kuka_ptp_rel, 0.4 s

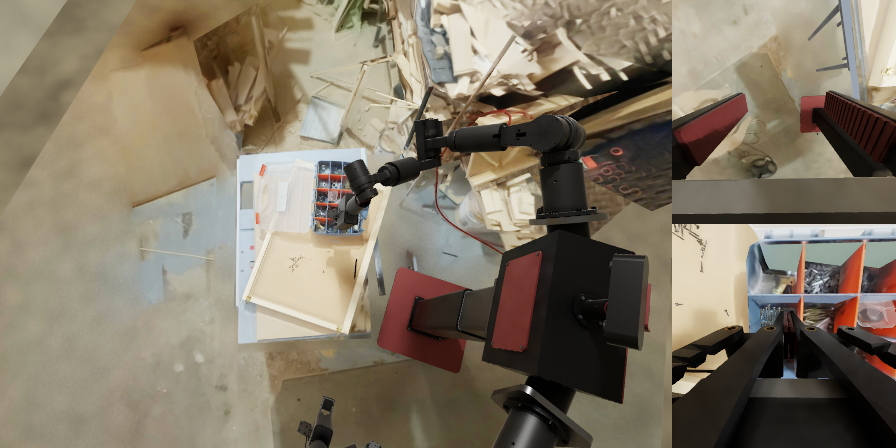R joints -46 79 78 -91 25 109 29, 533 -141 81, 26 2 -97, 25 -97 5, 1. L joints 49 72 -97 -114 -49 142 -50, 378 450 167, 3 -5 -100, -2 -100 5, 86. Camera 421 185 1273, 8 -26 -96, -95 -31 0

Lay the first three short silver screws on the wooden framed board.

R: PTP_REL {A1 -0.12, A2 0.07, A3 -0.12, A4 0.20, A5 -0.05, A6 0.18, A7 0.06}
R: GRIP(16.2)
